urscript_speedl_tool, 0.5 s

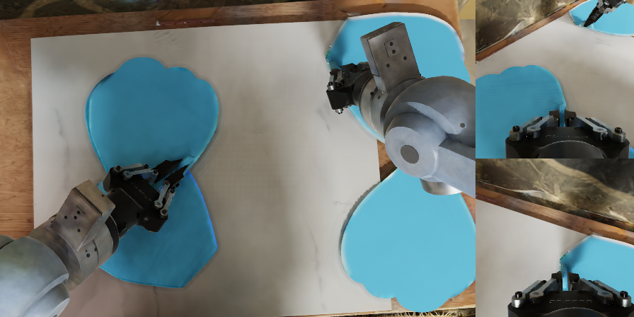R 117 824 232, -19 88 43, 92 0 39, 9. L -96 814 100, 46 74 49, 74 -1 -68, 9. Camera 837, -2 99 13, 100 3 0

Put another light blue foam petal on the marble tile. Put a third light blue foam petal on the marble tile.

speedl(in_tool([0.012, -0.010, -0.019, 0.00, 0.00, 0.00]), a=5) # right
rq_move(255) # right
speedl(in_tool([0.000, -0.001, 0.000, 0.00, 0.00, 0.00]), a=5) # left
rq_move(203) # left
